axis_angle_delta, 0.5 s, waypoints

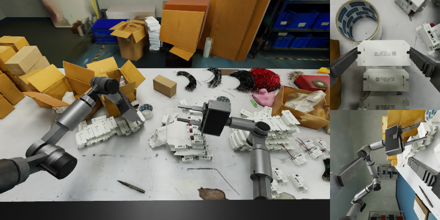R 557 -63 234, 25 97 -1, 1 -1 -100, 76. L 678 137 67, 22 -37 -90, -87 -49 0, 79. Base. Head 0 48. Camera 144 1 716, 67 0 -74, -1 -100 0

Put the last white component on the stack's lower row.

right position: 0.0 0.0 0.0; rotation: -0.27 0.52 0.81 0.7; gripper: 7.6
left position: -0.1 0.0 -1.3; rotation: -0.55 -0.12 -0.83 0.5; gripper: 9.2
base: 0.0 0.0 0.0
head: 0.0 -0.2
